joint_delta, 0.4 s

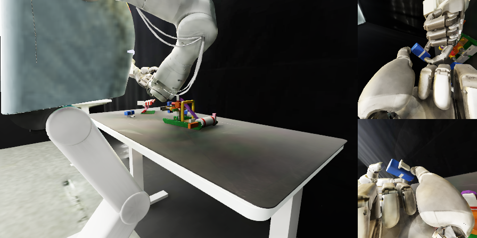R joints 79 -16 -30 85 117 30 -18, 461 135 216, 79 42 45, 38 -91 18, 19, tips -35 -82 200, -32 -107 199, -18 -75 101, 2 -78 93, 20 -85 82. L joints 90 -73 -23 101 2 14 -7, 439 163 230, 1 -100 4, 50 -3 -87, 75, tips -57 59 199, -58 147 199, -21 77 100, 0 79 94, 18 86 83. Camera -139 -683 200, 63 75 -19, 77 -64 0

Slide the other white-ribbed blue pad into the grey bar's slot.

R500500500500500500500481t500500500r500500500 L499508500507502486502502t500500500i500499500
